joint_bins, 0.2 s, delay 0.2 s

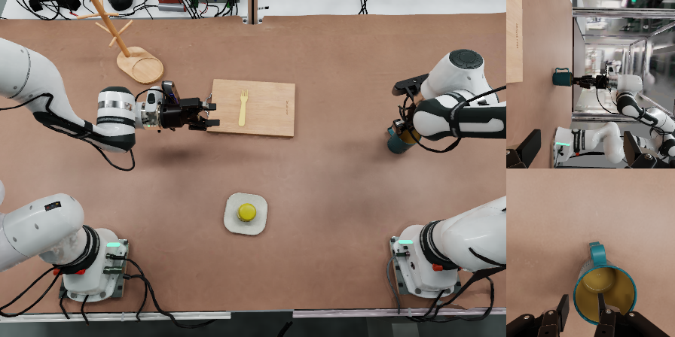R joints 24 -16 -19 -161 -15 145 3, 366 -492 124, 1 -6 -100, 26 -96 6, 37. L joints 28 26 -49 -142 -100 114 74, 382 121 210, 0 -100 1, 0 1 100, 89. Camera -108 18 1029, 36 0 -93, -1 -100 0

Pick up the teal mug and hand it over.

129 138 128 127 130 139 128 108 128 128 128 128 128 128 128 255
